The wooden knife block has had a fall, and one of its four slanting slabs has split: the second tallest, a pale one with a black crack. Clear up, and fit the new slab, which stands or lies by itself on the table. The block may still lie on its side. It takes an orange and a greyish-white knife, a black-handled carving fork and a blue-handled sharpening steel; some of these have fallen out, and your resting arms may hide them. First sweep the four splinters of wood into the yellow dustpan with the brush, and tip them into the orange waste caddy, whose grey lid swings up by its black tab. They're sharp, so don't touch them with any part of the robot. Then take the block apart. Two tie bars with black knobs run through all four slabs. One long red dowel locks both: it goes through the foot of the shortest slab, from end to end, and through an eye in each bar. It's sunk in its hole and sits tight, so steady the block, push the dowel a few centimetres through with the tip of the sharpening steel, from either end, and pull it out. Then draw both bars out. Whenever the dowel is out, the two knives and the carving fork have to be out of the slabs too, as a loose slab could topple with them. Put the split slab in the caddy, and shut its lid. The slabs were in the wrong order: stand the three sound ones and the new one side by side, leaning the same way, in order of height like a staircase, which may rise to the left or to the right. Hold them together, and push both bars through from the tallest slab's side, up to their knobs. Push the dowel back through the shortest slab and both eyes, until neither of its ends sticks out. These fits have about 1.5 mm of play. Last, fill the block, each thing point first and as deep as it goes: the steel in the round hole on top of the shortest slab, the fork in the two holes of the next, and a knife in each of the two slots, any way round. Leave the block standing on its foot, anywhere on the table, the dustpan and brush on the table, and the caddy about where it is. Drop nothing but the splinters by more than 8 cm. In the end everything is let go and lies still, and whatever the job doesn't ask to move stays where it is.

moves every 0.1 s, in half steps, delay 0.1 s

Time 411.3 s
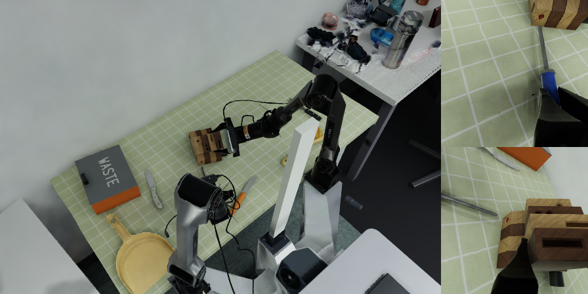C553 R499764457419558511471444578064 L490784414486569571595489528016

L501498508
hold
hold
hold
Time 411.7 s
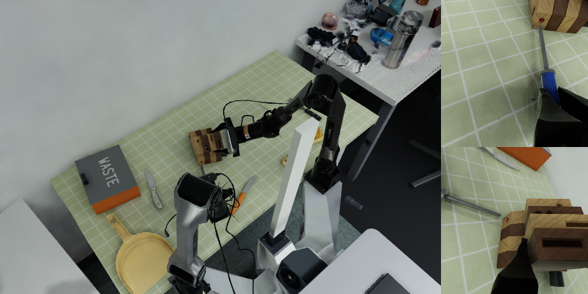C553 R499764457419558511471444578064 L490784415486569571595489529016

L503500506
L501500510
L501500512
L500498514
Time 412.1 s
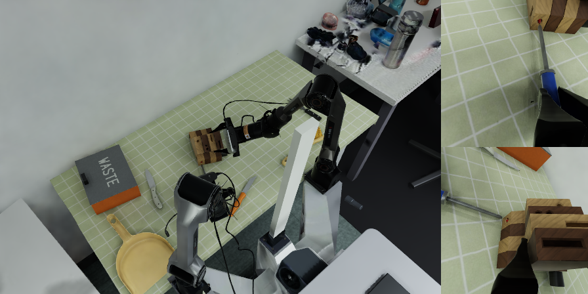C553 R499764457419558511471444578064 L490784416487569572596489528016

L501500510
L500500504
hold
hold
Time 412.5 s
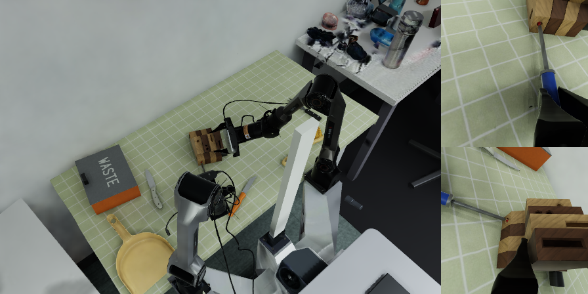C553 R499764457419558511471444578064 L490784418487569572595489528016

hold
L500500502
L498500504
L499500506
L499500508502500500490
L499500510
L499500510
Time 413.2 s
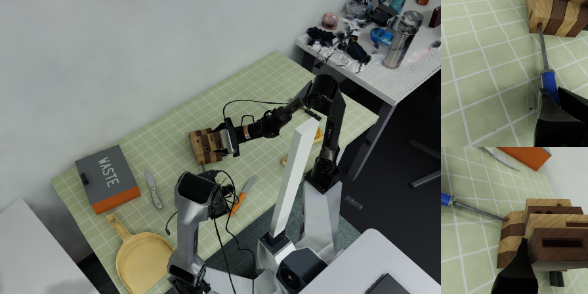C553 R499764457419558511471444578064 L490784418487569572596489527016

L499498512502496498490
L497498512
L497496512
L497496510
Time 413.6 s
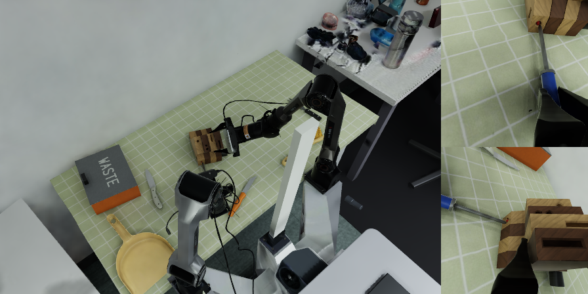C553 R499764457419558511471444578064 L490785419488569571596489527016

L497494510
L495494511504496500490
L495494511504496500490
L495492511504496500490
L495492511504496500490
L495492511504496500490
L497492510504496500490
L497492510504496500490
L497492508504496500490
L497492508504496500490
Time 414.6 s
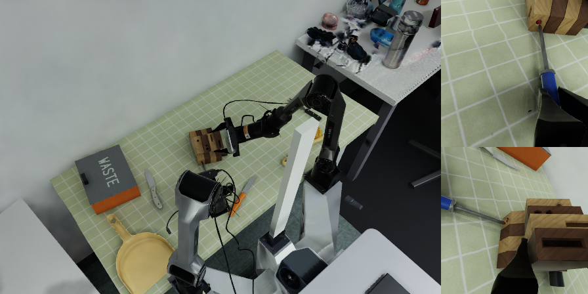C553 R499764457419558512471444578064 L491785419488570571596489527016

L497492508504496500490
L498492500
L499492492504498500490
L497492492
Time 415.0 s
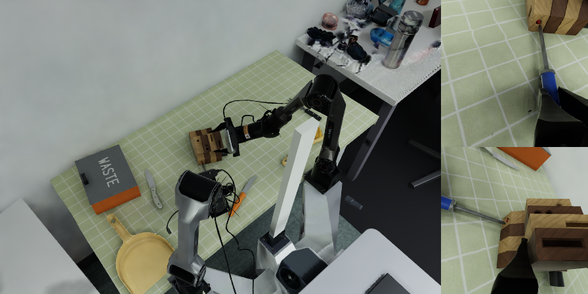C553 R499764457419558512471444578064 L491785419488570571596489527016

L497492488
L500492482
L502492480502500498490
L500490484
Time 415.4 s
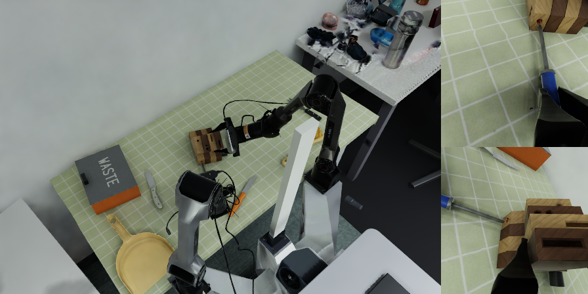C553 R499764457419558512471444578064 L490785418487569571596490527016

L499490488
L500492496
L500494500
L498494502
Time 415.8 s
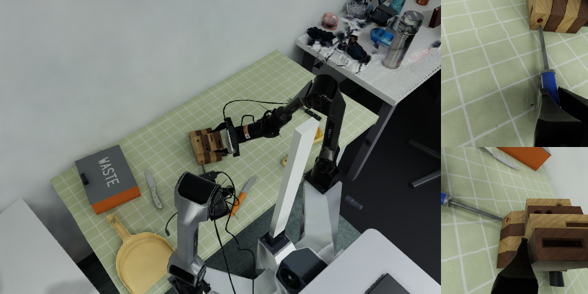C553 R499764457419558512471444578064 L490784417487569571596490527016

L497494504
L498494504
L502496504
L504496500
L504496500
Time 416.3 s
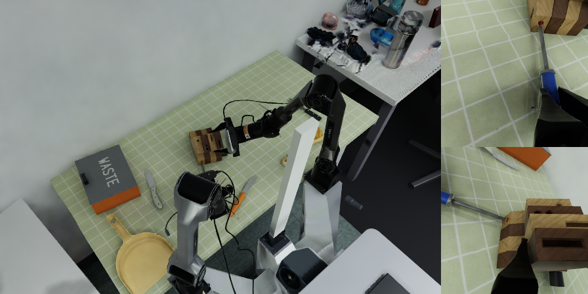C553 R499764457419558512471444578064 L490784418487569571596489527016

hold
hold
L502498498
hold
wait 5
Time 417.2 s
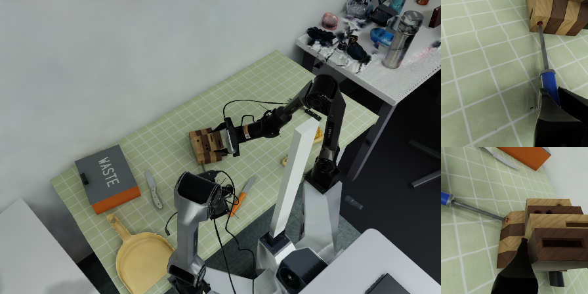C553 R499764457419558512471444578064 L490784418488569572596489527016

L500498500
L500498502
L499498506
L499498508
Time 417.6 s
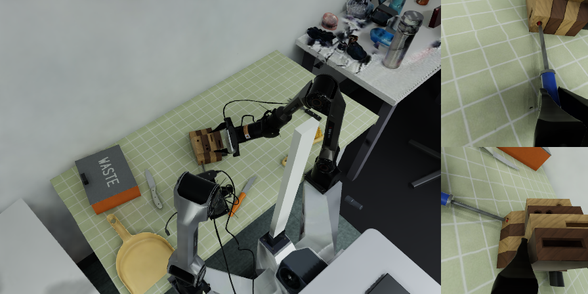C553 R499764457419558512471444578064 L490784418488569571595488527016

L497494512
L498492514
L498488514
L498486514
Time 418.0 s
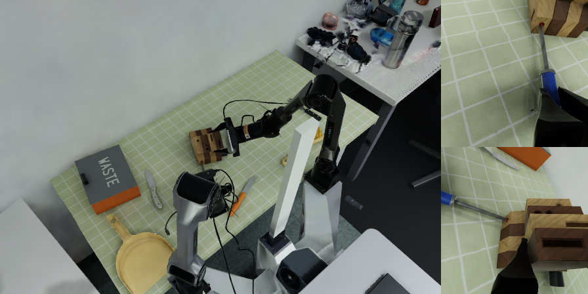C553 R499764457419558512471444578064 L489784419488569571595488528016

L498482516
L496480519
L496480521
L495478525506498501490
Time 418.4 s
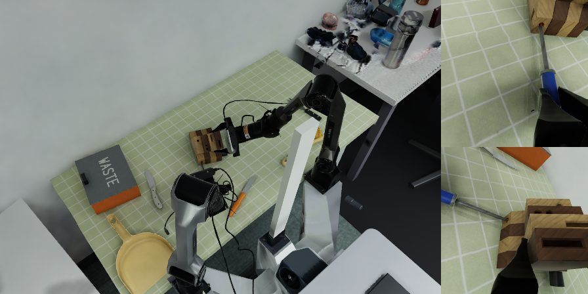C553 R499764457419558512471444578064 L489783419489571570595488527016

L493478527508498501490
L493478527508498503490
L493480525508498503490
L495480523508498503490
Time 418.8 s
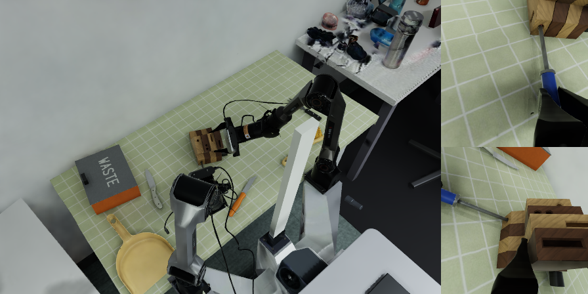C553 R499764457419558512471444578064 L489783419489571569596489527016

L495480523508498501490
L495480523508498501490
L494480521508498501490
L494480521508496503490
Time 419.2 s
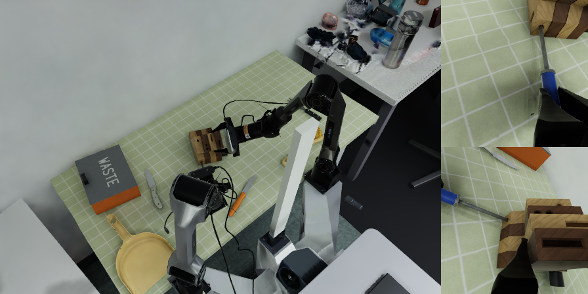C553 R499764457419558512471444578064 L489783420489572569596488527016

L494480521510496503490
L496480521510498503490
L494480521510498501490
L494480521510496501490
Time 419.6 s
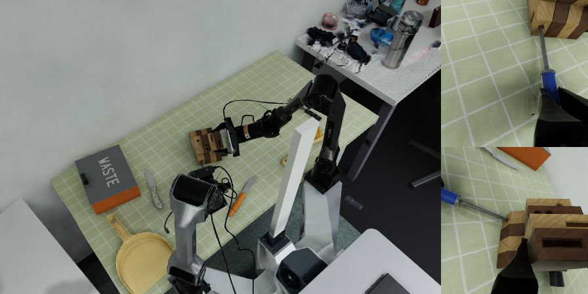C553 R499764457419558512471444578064 L489783420489572569596489527016

L496480521510496501490
L496480521510498503490
L496480521510498503490
L494480521510498503490
R498500500500500500530 L501490508510498501490
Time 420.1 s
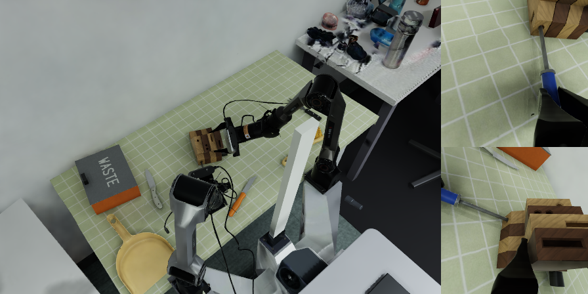C553 R499764457419558512471444578064 L489783420489572569596489527016

R500500500500500500530 L506498497510498501490
R500500504500502500520 L510498483508496503490
R501500510 L514502468506498503490
R503500512 L512488466505494495490
